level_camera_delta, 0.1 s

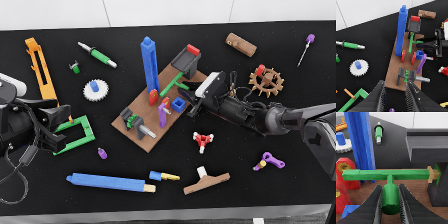R 32 646 413, -77 25 59, 61 0 79, 16. L -194 408 223, 37 62 70, 90 -3 -44, 22. Camera 704, -2 88 47, 100 2 0

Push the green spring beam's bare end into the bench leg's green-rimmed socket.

R506500509501502501484 L500500500500500500499
